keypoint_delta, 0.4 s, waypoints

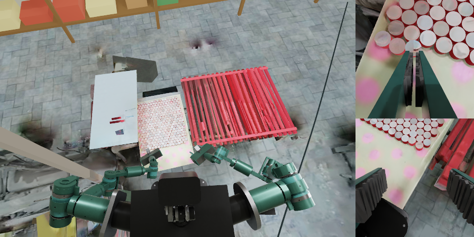R 100 1439 406, -34 83 45, 76 -3 64, 66. L -236 1541 415, -23 86 46, 87 -3 50, 4. Camera 1576, -1 91 41, 100 2 0

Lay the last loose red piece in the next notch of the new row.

R501501501497500498505500504 L514457440535499520466501481
